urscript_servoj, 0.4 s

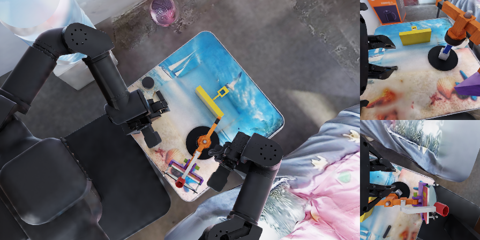R joints -82 -36 97 -61 16 -85 72, 430 -246 279, -17 -6 -98, -34 94 0, 31. L joints -84 23 -122 -119 67 61 30, 381 45 150, 49 -17 -86, -84 16 -51, 43. Camera 313 -153 1497, 7 9 -99, 78 -62 0
servoj([-1.4359, -0.6350, 1.6909, -1.0657, 0.2727, -1.4799, 1.2578]) # right
rq_move(179) # right
servoj([-1.4634, 0.4029, -2.1271, -2.0698, 1.1719, 1.0565, 0.5210]) # left
rq_move(150) # left

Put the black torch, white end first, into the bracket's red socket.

servoj([-1.4390, -0.6342, 1.6928, -1.0671, 0.2743, -1.4795, 1.2574]) # right
rq_move(177) # right
servoj([-1.4897, 0.3866, -2.1692, -1.9824, 1.1225, 0.9952, 0.3302]) # left
rq_move(133) # left
